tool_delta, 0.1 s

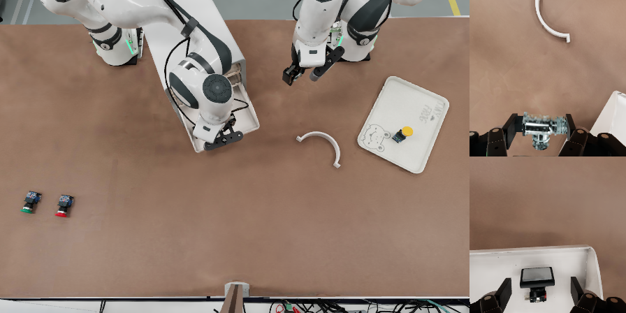R -97 903 410, -12 98 13, -92 -6 -38, 74. L 182 799 564, -3 100 4, -69 1 -72, 61. Camera 1045, -2 94 33, 100 3 0

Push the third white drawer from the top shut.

R546494514506492497501 L500500500500500500459
